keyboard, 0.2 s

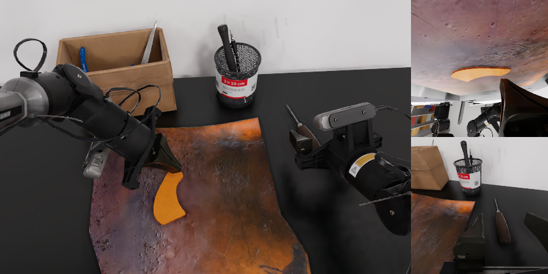R 184 522 413, -29 42 86, 95 1 31, 77. L -66 540 356, 61 79 -4, 18 -9 98, 0. Camera 575, -1 79 61, 100 2 0

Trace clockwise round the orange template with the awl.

R> a2
